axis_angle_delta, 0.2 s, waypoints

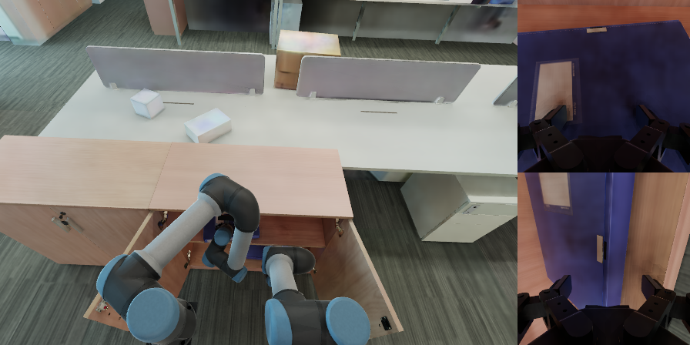R 497 -66 51, 68 18 -71, -72 0 -69, 85. L 546 149 455, 62 0 -79, 1 -100 1, 85. Camera -102 -4 1757, 63 0 -78, 3 -100 3

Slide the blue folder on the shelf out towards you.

right position: 0.0 0.0 0.0; gripper: 8.5
left position: -5.1 1.5 -0.3; rotation: 0.56 0.80 -0.21 0.8; gripper: 8.5
